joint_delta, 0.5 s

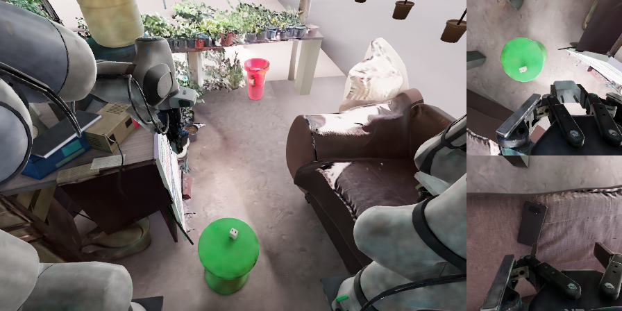R joints -39 -2 -17 -160 -4 158 30, 219 -640 417, -1 -1 -100, 99 14 -1, 87. L joints -3 -5 -15 -131 -1 125 32, 468 179 582, -2 2 -100, 75 66 -1, 37. Camera -134 27 1126, 70 -5 -71, -10 -100 -3

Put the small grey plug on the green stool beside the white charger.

L455576439346523744336464
